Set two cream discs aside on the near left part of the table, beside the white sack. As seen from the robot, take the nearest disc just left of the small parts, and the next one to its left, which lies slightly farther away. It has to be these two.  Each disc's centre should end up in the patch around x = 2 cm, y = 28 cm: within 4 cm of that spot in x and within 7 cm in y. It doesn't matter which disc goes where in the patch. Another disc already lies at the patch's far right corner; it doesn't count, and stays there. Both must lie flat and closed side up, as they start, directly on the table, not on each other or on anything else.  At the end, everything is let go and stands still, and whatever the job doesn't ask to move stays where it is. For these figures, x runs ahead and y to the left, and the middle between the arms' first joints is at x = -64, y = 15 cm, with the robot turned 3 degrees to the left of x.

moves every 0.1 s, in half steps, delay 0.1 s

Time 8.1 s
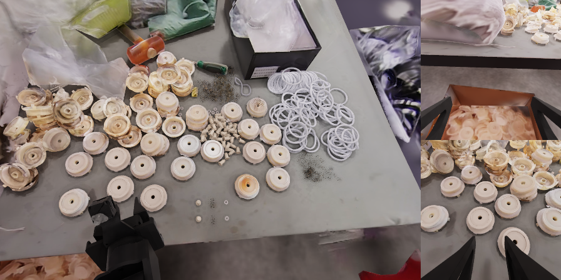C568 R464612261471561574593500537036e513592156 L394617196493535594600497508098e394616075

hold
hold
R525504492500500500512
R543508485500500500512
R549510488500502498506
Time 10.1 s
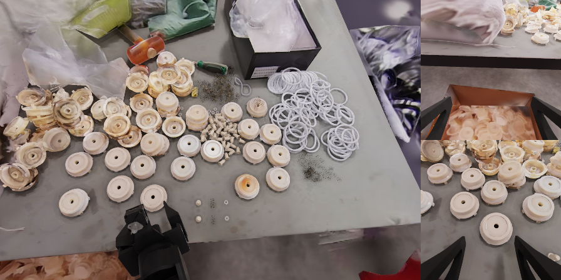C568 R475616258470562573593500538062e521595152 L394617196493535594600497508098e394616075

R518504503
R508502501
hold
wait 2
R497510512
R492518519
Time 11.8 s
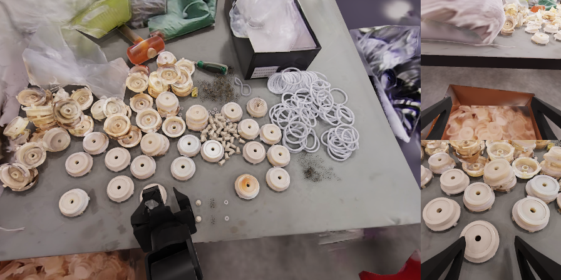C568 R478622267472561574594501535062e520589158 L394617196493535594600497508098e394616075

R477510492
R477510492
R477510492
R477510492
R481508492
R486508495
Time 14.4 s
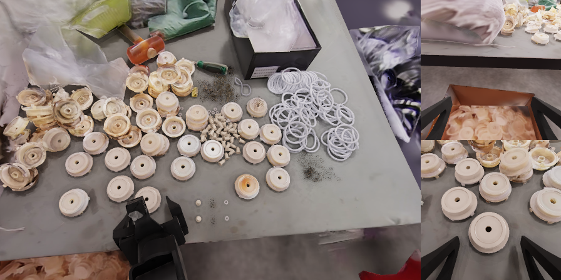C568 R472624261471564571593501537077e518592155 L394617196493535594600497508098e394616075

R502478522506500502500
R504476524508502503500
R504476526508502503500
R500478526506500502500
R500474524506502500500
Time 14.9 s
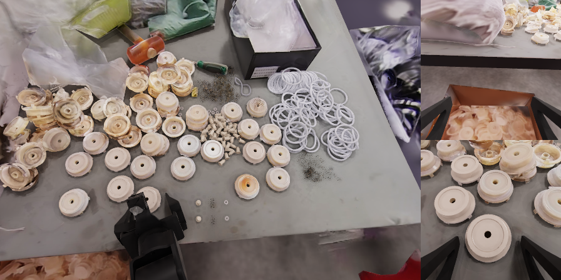C568 R472627264471564571593501537077e516590157 L394617196493535594600497508098e394616075

R502470520506502500500
R501468518508500503500
R503466518508502503500
R505468516506502502500
R503466516508500503500
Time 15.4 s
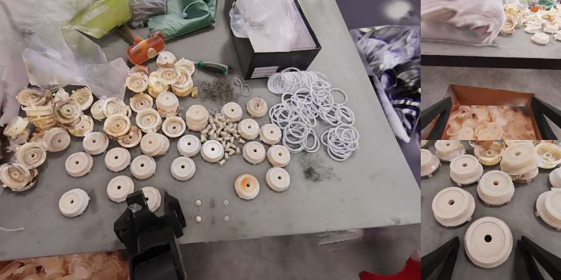C568 R471627264471564571593500537077e516589158 L394617196493535594600497508098e394616075

R503470514506500502500
R505482508
R508490507
R506494504
R506494502
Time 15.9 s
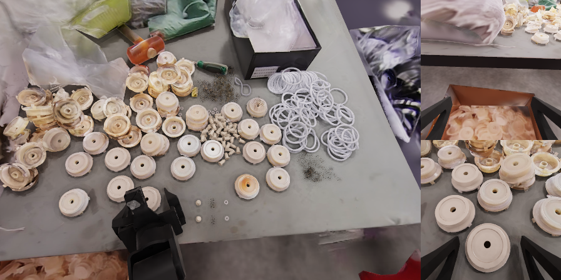C568 R471624266471563572593500537077e516588159 L394617196493535594600497508098e394616075

R502496502
R502496502
hold
hold
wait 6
R504500500500502500460
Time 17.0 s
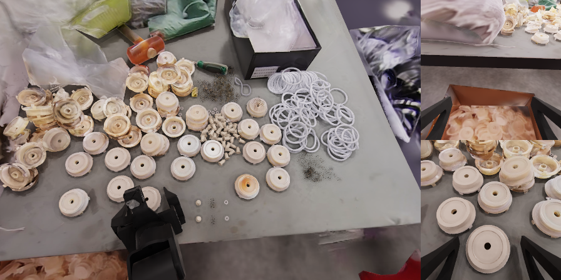C568 R471623266471562572593500537077e516588159 L394617196493535594600497508098e394616075

R504500500500502500460
R502502498500500500474
R502504498500500500490
R502504498500500500490
R502504498500500500490
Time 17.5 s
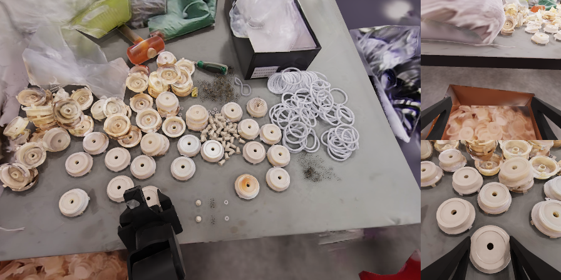C568 R471623266471562573593500537048e516588159 L394617196493535594600497508098e394616075

R500504498
R500504498
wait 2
R497474490500496500490
R493448481500492500490
R468446477504486500490
R444464476504482502490
R436482473500482502490
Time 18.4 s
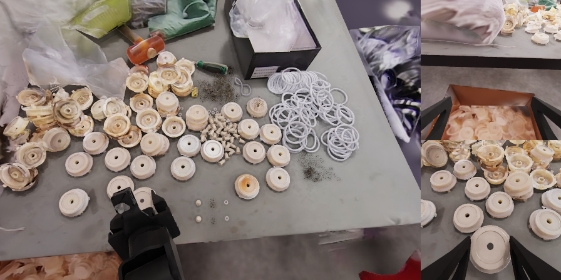C568 R468613263465561571590500544048e517589158 L394617196493535594600497508098e394616075

R426498470498482500490
R406504469500480502490
R398508468498480502490
R402508468498480502490
R408506473498480502490
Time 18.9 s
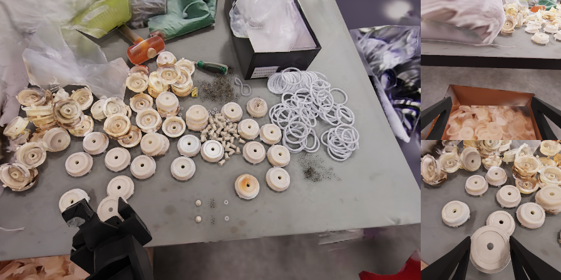C568 R452611258456561566582499557048e512589159 L394617196493535594600497508098e394616075

R414508475496482502490
R412504477496482500490
R405494479500482500490
R407494479500482502490
R410504475498480500490e466470521
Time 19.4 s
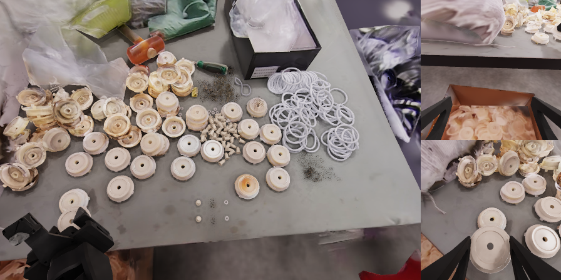C568 R434612252446561558573500568048e506586161 L394617196493535594600497508098e394616075

R420512478498482498490e470468524
R431512483500484496490
R447508486498490498490
R459518489498494498490
R469524492
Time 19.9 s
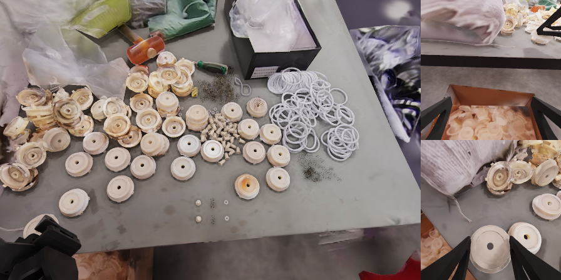C568 R422614249440561553566500575048e501582164 L394617196493535594600497508098e394616075

R473530492498496498490
R473526490498494498490e485480513
R475518492498494498490e487478515
R482508497
R492510501
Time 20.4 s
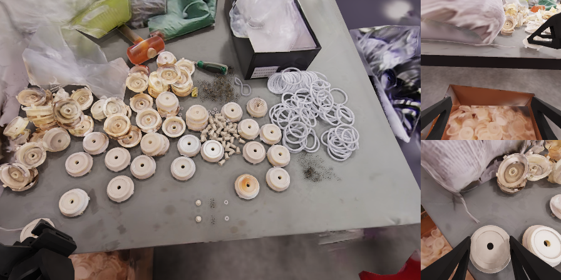C568 R419620248439561550564501577048e499580166 L394617196493535594600497508098e394616075

R488512499
R488514499
R484512497
R480506494
R479500492
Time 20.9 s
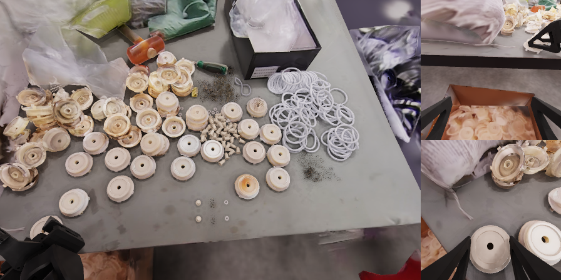C568 R420623249439561551565501576048e498579166 L394617196493535594600497508098e394616075

R479498492
R481498492
R481498492
R481498492
R484498495
R492498499
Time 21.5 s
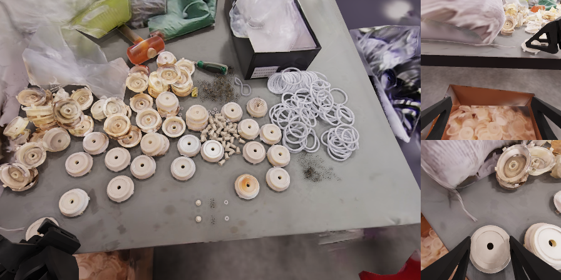C568 R418623248439561550564501577048e497578166 L394617196493535594600497508098e394616075

hold
hold
hold
hold
R498498500500500500514
hold
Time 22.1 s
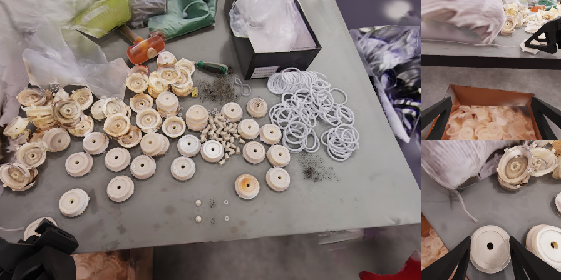C568 R418623248439562550564501577050e497578166 L394617196493535594600497508098e394616075

R500498500500500500513
R500498500
R512476495500502500500
R525454490500506500500
R548444498506516506500
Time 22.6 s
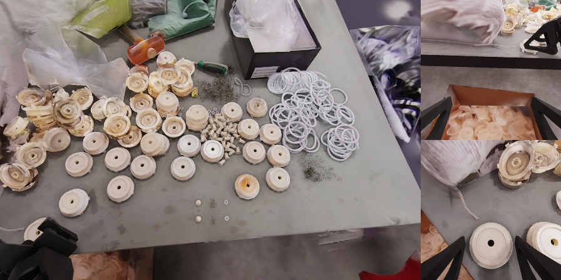C568 R418619247441564550564499577063e499580165 L394617196493535594600497508098e394616075

R580468506504526506500e564542473
R580490504500524502500e558532478
R578498506500524496506
R572500508500530502506
R552506500500520502500
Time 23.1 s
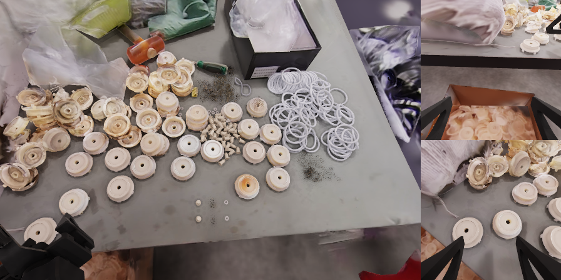C568 R433612250454562564581500559068e507586161 L394617196493535594600497508098e394616075

R570512505500524500500
R587510515500534500500
R568510507498524502500
R567516509498522500500e527508492
R573514516498528500500e525504494
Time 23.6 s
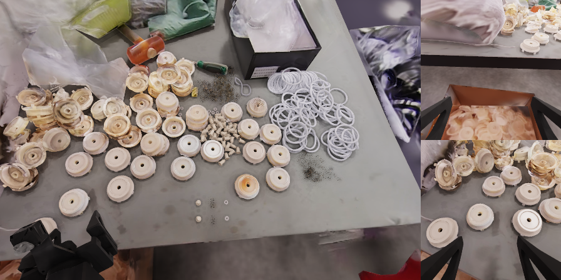C568 R446611253468561572592501540068e509590158 L394617196493535594600497508098e394616075

R567516513498522498500
R547518518498516498506
R536522521498512500506
R534526523496512500500
R528518522498512500500
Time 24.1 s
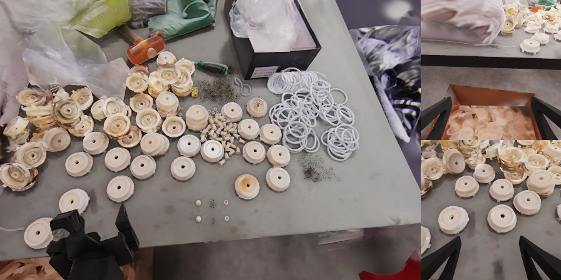C568 R455614258479562576596500527074e510589158 L394617196493535594600497508098e394616075

R519510520498508500500
R507508509
R505508508
R505510512
R503510514
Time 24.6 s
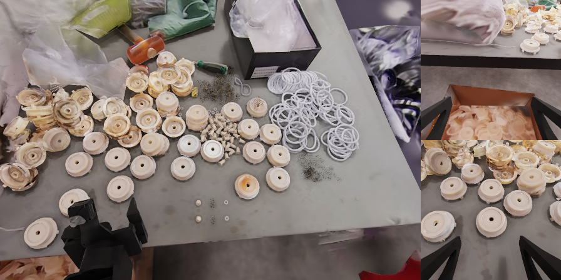C568 R457616261481562577597499524074e509587160 L394617196493535594600497508098e394616075

R503510514498504502500
R503510508
R502510502e505490508
R504506500e509492507
R510502503
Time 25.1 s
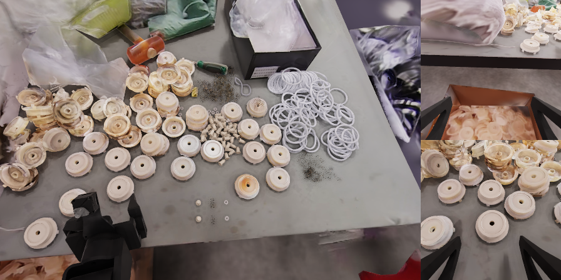C568 R455617262481562576597501524074e508585162 L394617196493535594600497508098e394616075

R520504504
R520506504
R518506503
R516504501
R508504501
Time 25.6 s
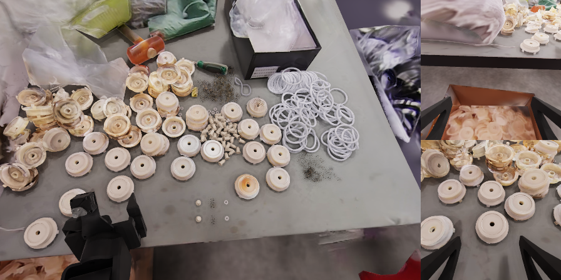C568 R457617263482562576597500523074e509585163 L394617196493535594600497508098e394616075

hold
hold
hold
R497512512
R494520522
R492520523
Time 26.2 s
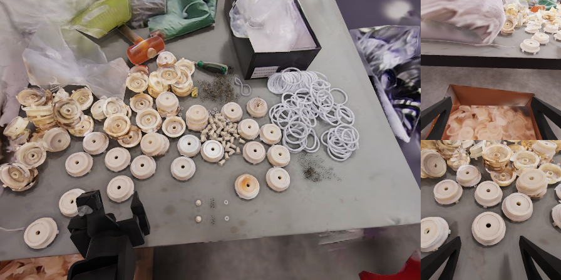C568 R460620266483562577598499522074e508583164 L394617196493535594600497508098e394616075

R477512516
R471508510
R476506504
R482506505
R477504508
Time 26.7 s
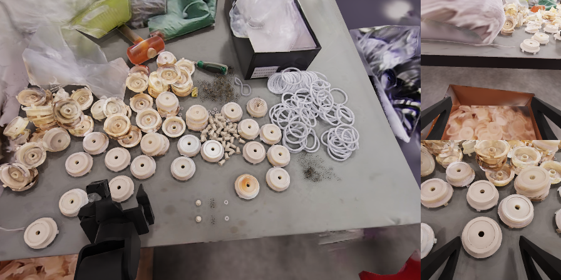C568 R459623269483562577598499522074e505579167 L394617196493535594600497508098e394616075

R475502510
R473502510
R478502504
R480502496
R480500494
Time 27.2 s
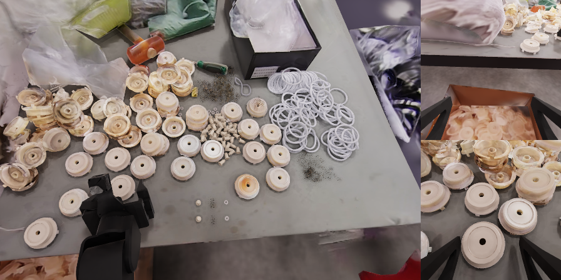C568 R458624271484562577598499522074e502575169 L394617196493535594600497508098e394616075

R478498496
R478498496
R478498494
R482494497
R488494499
R496498500
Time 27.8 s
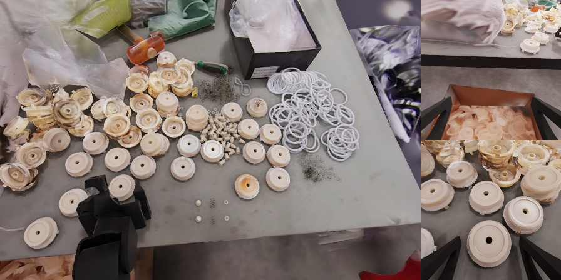C568 R456624271483562576597499523074e502575169 L394617196493535594600497508098e394616075

hold
R496498500
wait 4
R500496504
R500492506
R498488506
R500494504
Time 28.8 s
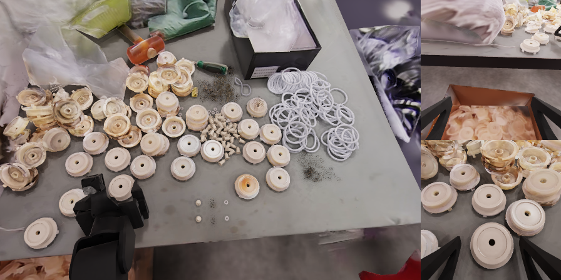C568 R455622272482562577597500523074e501574169 L394617196493535594600497508098e394616075

hold
hold
hold
hold
hold
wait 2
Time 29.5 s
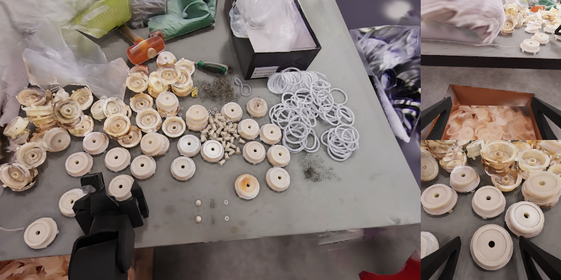C568 R455622272482562577597500523074e501574170 L394617196493535594600497508098e394616075

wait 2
R500500500500500500463
R500500500500500500463
R500500500500500500478
R500502500500500500492
R500502500500500500492
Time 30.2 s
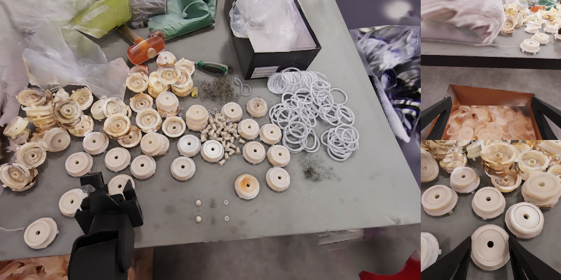C568 R455622272482562577597500523046e501574170 L394617196493535594600497508098e394616075

R500502498500500500492
hold
hold
hold
R502502498
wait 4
R504504500
R504506500
R504506498
R504504500
R502504500
R497474484500496500490
R494442469500490500490
